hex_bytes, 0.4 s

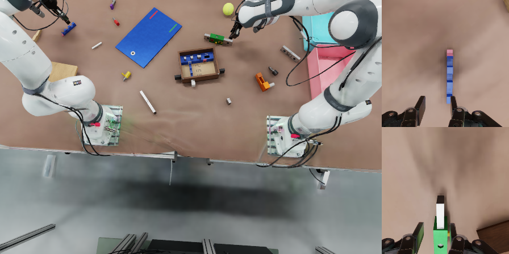R 239 945 756, -25 97 6, -27 -1 -96, 38. L -731 951 855, 3 100 2, -76 1 65, 37. Camera 1035, 0 98 22, 100 0 0

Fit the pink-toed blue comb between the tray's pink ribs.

8078037FF8008008008EF80880B8098058118038E5
